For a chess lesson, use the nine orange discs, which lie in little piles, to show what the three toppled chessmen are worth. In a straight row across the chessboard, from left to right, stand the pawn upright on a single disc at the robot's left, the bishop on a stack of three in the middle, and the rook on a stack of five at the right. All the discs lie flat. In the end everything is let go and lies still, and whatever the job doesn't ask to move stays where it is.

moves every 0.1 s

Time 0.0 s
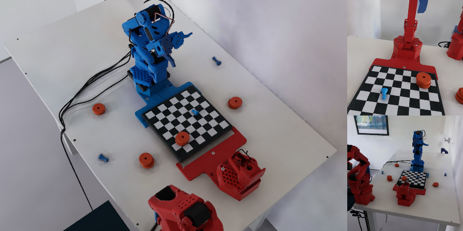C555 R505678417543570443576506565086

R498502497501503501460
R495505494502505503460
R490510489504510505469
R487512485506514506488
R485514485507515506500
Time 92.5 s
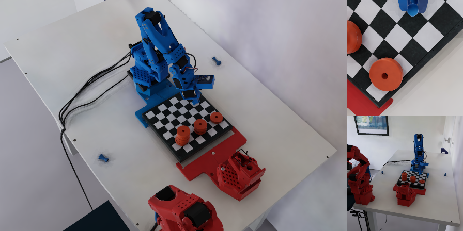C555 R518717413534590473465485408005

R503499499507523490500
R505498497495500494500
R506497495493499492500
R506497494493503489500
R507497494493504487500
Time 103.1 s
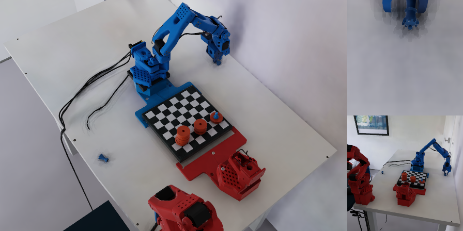C555 R539730468502600501586497551016

hold
hold
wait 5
R501500500500500500495
R500500500500500500495
R499500500500500500494
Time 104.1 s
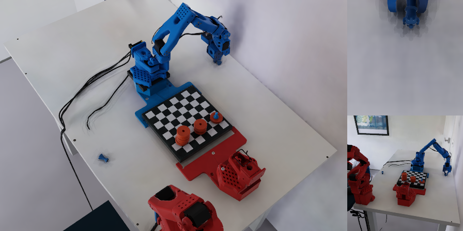C555 R539730469503600501586497551011

R500500499500500500495
R501499499500500500495
R500499500500500500495
R500500499500500500495
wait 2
R500500500500500500506
R499493500
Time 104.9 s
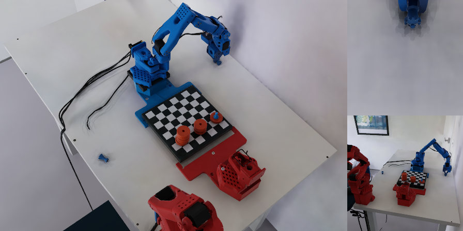C555 R539730469504600502586496551005

R499486499
R494487495
R488493491
R488496492
R492496493
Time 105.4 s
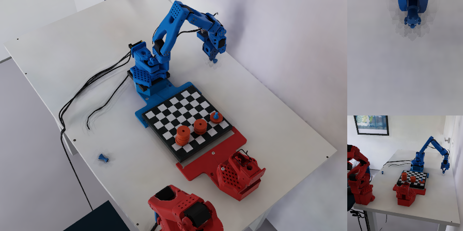C555 R535725466503600501586497551005

R494497494
R494498495
R494499495
R494499495
R495499495
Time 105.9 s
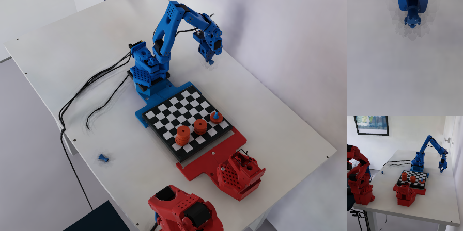C555 R532724464503600501586497551005

R495499496
R498499498
hold
hold
hold
hold
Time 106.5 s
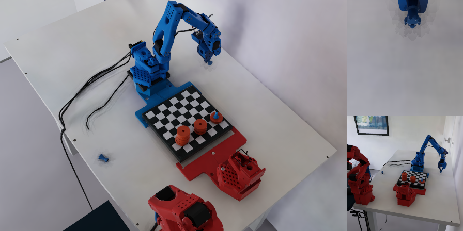C555 R531724463503600501586497551005

R500500499501523500500
R500500499502547501500
R500500500502552501500
R500500501502552501500
R499500501502552502500
